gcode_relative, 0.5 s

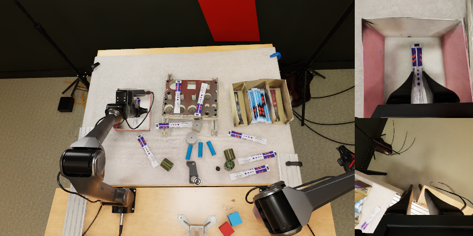R 90 -506 163, 12 -29 -95, -92 -40 0, 28. L 384 273 25, 40 0 -92, 0 -100 0, 17. Camera -38 -1 955, 38 8 -92, 0 -100 -8

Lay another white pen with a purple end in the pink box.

T1 G91 G1 X0.0 Y0.0 Z0.0 A0.0 B0.0 C0.0 S28.9
T2 G91 G1 X-1.1 Y-5.6 Z55.2 A0.0 B0.1 C0.0 S16.3
